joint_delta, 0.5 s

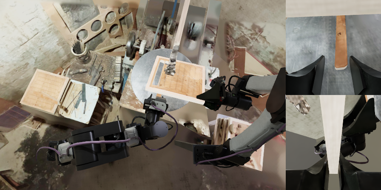R joints -19 123 49 -80 -85 -34, 224 -212 115, 25 97 -4, -48 9 -87, 15. L joints -75 126 45 58 -61 -19, 246 -50 18, 96 -20 -19, -21 -98 -2, 47. Camera 80 2 773, 22 2 -97, 2 -100 -1

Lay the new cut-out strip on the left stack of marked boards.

R500501500508500500485 L508504509511519510499
